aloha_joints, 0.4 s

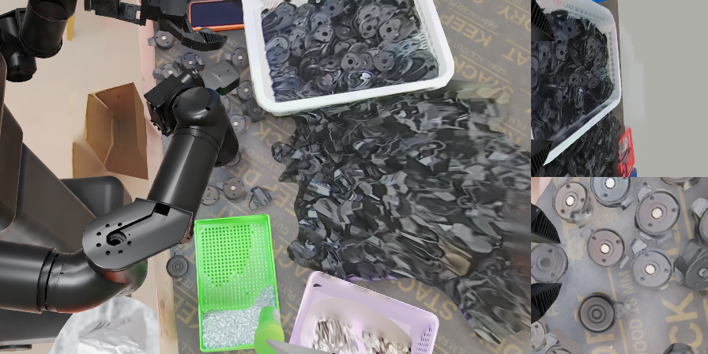R joints -87 -11 97 -81 -159 56 -72, 369 48 33, 0 0 -100, 62 -79 0, 41. L joints 1 8 9 -157 16 77 -3, 475 228 209, 95 -14 -26, -14 -99 0, 94. Camera 482 -417 1071, 3 35 -93, 100 -7 0
[0.023, 0.146, 0.166, -2.744, 0.281, 1.338, -0.046, 1.00, -1.510, -0.186, 1.691, -1.412, -2.782, 0.982, -1.253, 0.44]

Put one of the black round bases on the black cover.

[0.023, 0.146, 0.166, -2.744, 0.281, 1.338, -0.046, 1.00, -1.530, -0.186, 1.707, -1.415, -2.785, 0.974, -1.236, 0.34]
